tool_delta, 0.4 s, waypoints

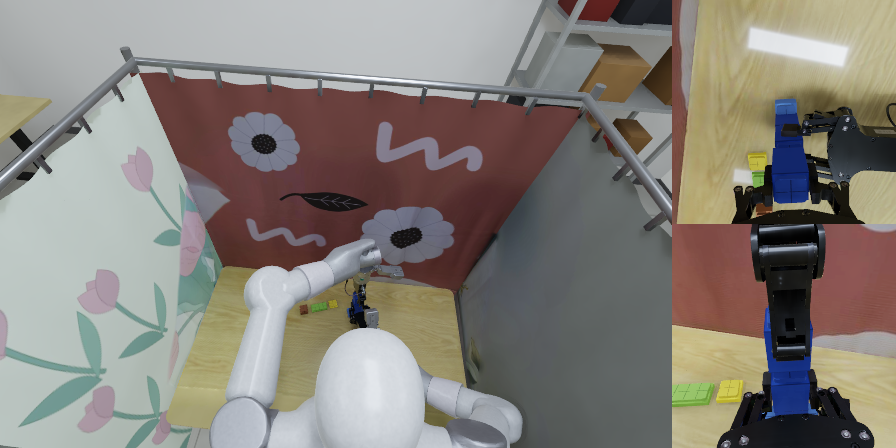R 118 1147 538, -22 18 96, 97 0 23, 31. L 116 1085 548, 0 100 0, 22 0 -98, 31. Camera 1230, 2 77 63, 100 -3 0

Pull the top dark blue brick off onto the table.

R499500499500500500488 L419518508500500500489
